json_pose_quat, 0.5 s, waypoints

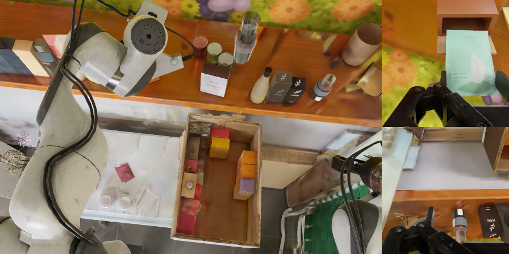R 348 -359 534, 49 1 -87, 1 100 1, 88. L 628 268 569, 53 30 -79, -49 87 0, 65. Camera 68 37 1350, 37 4 -93, 12 -99 0
{"right": {"position": [0.348, -0.359, 0.534], "rotation": [0.253, 0.004, 0.967, 0.005], "gripper": 0.088}, "left": {"position": [0.628, 0.268, 0.569], "rotation": [0.310, -0.241, 0.916, 0.084], "gripper": 0.065}}

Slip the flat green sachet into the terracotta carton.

{"left": {"position": [0.627, 0.268, 0.545], "rotation": [0.312, -0.239, 0.916, 0.082], "gripper": 0.025}}
